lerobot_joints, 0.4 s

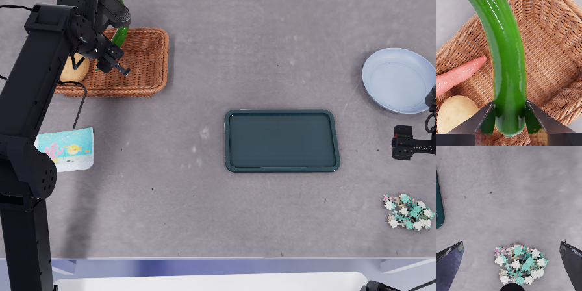R joints -22 78 75 -65 1 -13, 282 -416 179, 31 -15 -94, -17 -98 10, 88. L joints -7 132 130 -60 0 34, 551 222 132, 44 -7 -89, -62 -75 -25, 26. Camera -4 -3 848, 41 -2 -91, -3 -100 1
{"right_j1.pos": -21.8, "right_j2.pos": 78.5, "right_j3.pos": 74.6, "right_j4.pos": -64.7, "right_j5.pos": 0.5, "right_j6.pos": -13.0, "right_grip.pos": 100, "left_j1.pos": -7.1, "left_j2.pos": 132.5, "left_j3.pos": 129.9, "left_j4.pos": -59.9, "left_j5.pos": -0.3, "left_j6.pos": 34.2, "left_grip.pos": 30}

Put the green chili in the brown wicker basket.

{"right_j1.pos": -21.8, "right_j2.pos": 78.5, "right_j3.pos": 74.6, "right_j4.pos": -64.7, "right_j5.pos": 0.5, "right_j6.pos": -13.0, "right_grip.pos": 100, "left_j1.pos": -5.0, "left_j2.pos": 133.0, "left_j3.pos": 130.8, "left_j4.pos": -58.4, "left_j5.pos": 1.7, "left_j6.pos": 41.5, "left_grip.pos": 19}
